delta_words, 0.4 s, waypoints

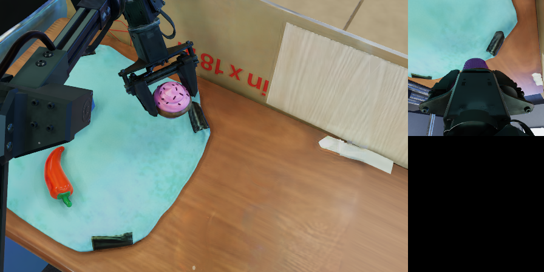R -43 534 414, 29 84 -45, 87 -3 49, 50. Camera 608, 0 83 55, 100 0 0

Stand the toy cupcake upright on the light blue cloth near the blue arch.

R left 26 down 33 away 7 tipnear 5 ccw 2 tipright 2 close 7
